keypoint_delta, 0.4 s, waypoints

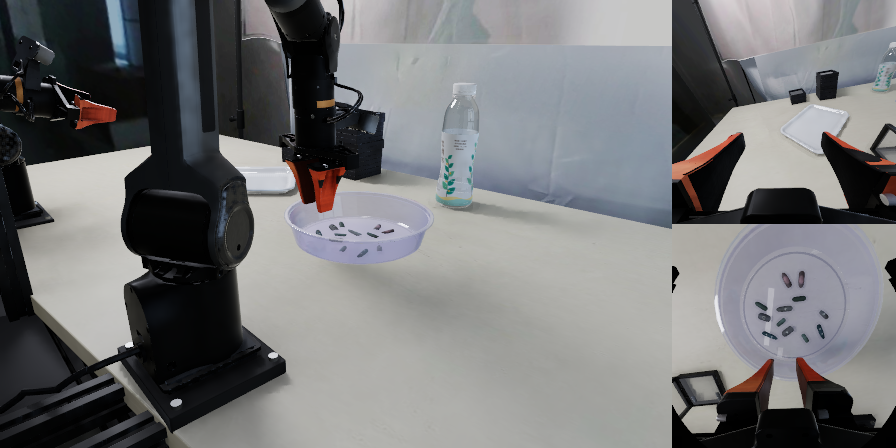R -26 212 661, 0 100 3, 61 2 -79, 33. L -444 112 895, 63 21 74, 72 17 -67, 100. Camera 289, 0 36 93, 100 0 0

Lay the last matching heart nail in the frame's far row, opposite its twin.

R560500491529500505471500491 L500500500
